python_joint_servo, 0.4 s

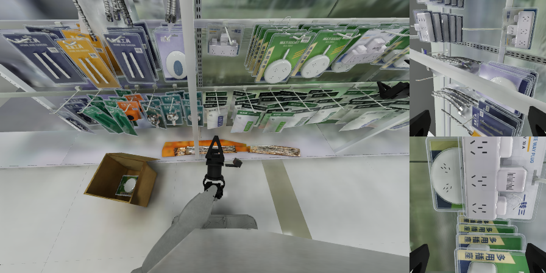R joints 18 -79 -15 81 11 21 -5, 648 -690 865, 99 16 -1, 1 -1 100, 89. L joints -15 14 -37 -114 -88 35 -35, 427 13 724, 80 -4 60, 60 -8 -80, 89. Torso joints -608. Base. Camera 160 59 1164, 54 0 -84, 0 -100 0
right.servo_j([0.319, -1.381, -0.263, 1.412, 0.185, 0.358, -0.087])
right.gripper.move(0.089)
left.servo_j([-0.263, 0.246, -0.638, -1.985, -1.531, 0.606, -0.610])
left.gripper.move(0.089)
torso.move(-0.608)
base.move(0.000, 0.000, 0.000)

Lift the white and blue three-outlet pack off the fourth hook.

right.servo_j([0.267, -1.441, -0.189, 1.378, 0.158, 0.373, -0.126])
left.servo_j([-0.193, 0.221, -0.677, -1.906, -1.559, 0.561, -0.673])
left.gripper.move(0.090)
